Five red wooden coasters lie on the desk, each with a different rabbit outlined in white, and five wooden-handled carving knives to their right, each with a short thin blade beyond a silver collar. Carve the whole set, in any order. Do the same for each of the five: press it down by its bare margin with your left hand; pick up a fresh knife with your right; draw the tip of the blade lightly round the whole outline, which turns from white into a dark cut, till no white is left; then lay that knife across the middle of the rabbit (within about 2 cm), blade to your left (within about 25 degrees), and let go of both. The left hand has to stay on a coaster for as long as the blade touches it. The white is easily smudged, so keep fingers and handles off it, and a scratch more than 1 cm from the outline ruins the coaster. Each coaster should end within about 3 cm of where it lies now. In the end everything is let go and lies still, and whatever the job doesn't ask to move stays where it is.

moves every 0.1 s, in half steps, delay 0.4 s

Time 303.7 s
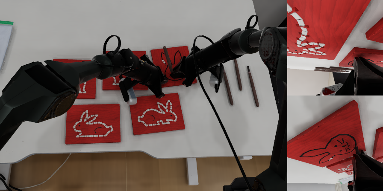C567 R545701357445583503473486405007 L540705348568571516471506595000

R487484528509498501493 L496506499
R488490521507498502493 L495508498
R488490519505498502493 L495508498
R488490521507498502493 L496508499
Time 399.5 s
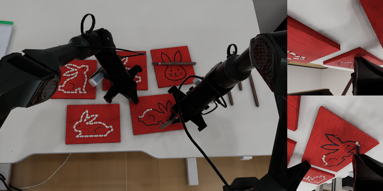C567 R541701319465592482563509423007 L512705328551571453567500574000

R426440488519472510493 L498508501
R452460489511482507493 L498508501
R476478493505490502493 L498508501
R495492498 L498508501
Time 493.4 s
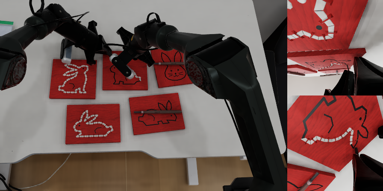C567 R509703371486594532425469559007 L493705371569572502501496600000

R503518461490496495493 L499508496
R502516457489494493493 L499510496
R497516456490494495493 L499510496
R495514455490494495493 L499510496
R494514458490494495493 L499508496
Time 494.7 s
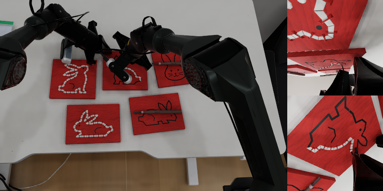C567 R506703367485594530423470557007 L493705371569572502501496600000

R497514467492496494493 L499510496
R499512473492496496493 L499508496
R501512474492498496493 L499508496
R501496485495498498493 L499510496
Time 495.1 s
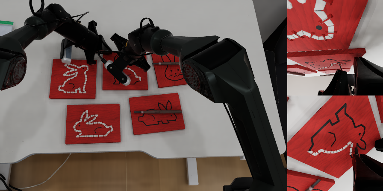C567 R505703366485594530422470556007 L493705371569572502501496600000

R501482491497498499493 L499510496
R499486492 L499508496
R499490496 L499508496
R497490499 L499510496
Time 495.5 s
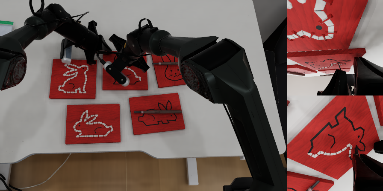C567 R504703365485594530422470555007 L493705371569572502501496600000

R496490499 L499508496
R497490499 L499508496
R497490499 L499508496
R497490499 L499510496
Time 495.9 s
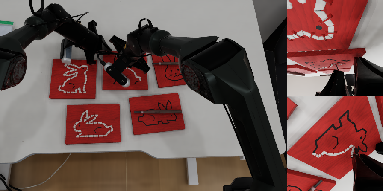C567 R505703364486595528421472555007 L493705371569572502501496600000

R496492501 L499508496
R498494501 L499508496
R497496499 L499510496
L499510496
L499508496
L499508496
L499508496
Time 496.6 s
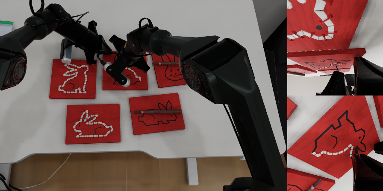C567 R504702364486595528421472555007 L493705371569572502501496600000

L499508496
R500508500 L499508496
R499514498 L499510496
R500518494497502499493 L499508496
R501522491 L499508496
R505524485495500498493 L499510496
R509524482494500496493 L499510496
R509522482494500496493 L499508496
R508520480495500498493 L499508496
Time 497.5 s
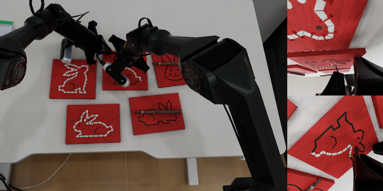C567 R504702363486595528421472555007 L493705371569572502501496600000

R508518480 L499508496
R507518478494498496493 L499510496
R508518480494498496493 L499510496
R507518483494498496493 L499508496
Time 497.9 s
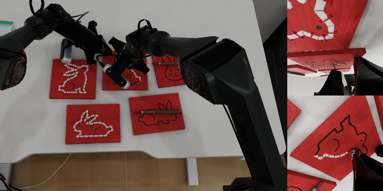C567 R504703362486595527421473555007 L493705371569572502501496600000

R504516486 L499508496
R504514488497500497493 L499510496
R502496495499500498493 L499510496
R503480501501500502493 L499508496
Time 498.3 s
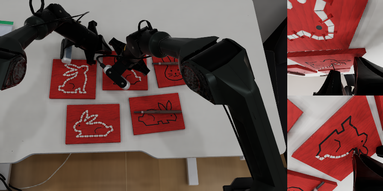C567 R504703361486595527421473555007 L493705371569572502501496600000

R501484502 L499508496
R501492504 L499510496
R501508504 L499510496
R503520503499500498493 L499508496
R507522502 L499508496
R511526500499502496493 L499508496
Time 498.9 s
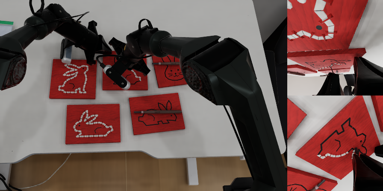C567 R504701360486596526421474555007 L493705371569572502501496600000

R518522498497502497493 L499510496
R525518498497504497493 L499508496
R527514499497504497493 L499508496
R530514500497504497493 L499508496
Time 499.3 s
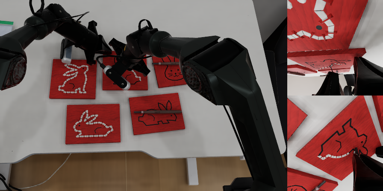C567 R505702360486596525421474555007 L493705371569572502501496600000

R529514498497504497493 L499508496
R527516497497504497493 L499510496
R526516495497504497493 L499510496
R526516495496504495493 L499508496
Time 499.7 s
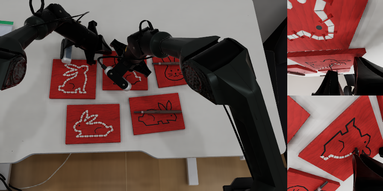C567 R506703360487596524421475556007 L493705371569572502501496600000

R528516494496504495493 L499508496
R529516492494504496493 L499508496
R531516491494504496493 L499508496
R529516492496504495493 L499510496
